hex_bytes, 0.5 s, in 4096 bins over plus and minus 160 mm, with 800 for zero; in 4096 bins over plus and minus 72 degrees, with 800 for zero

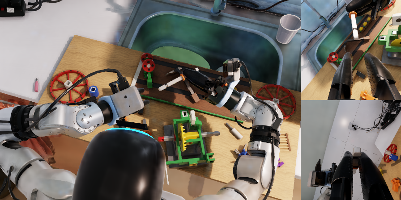R 90 662 427, -86 -26 44, -9 93 37, 9. L -19 662 364, 70 44 56, 38 43 -82, 19. Camera 860, 0 88 47, 100 0 0

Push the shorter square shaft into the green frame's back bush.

9166E86927ED80F7BEFFF7DB8FB761620708B945A8
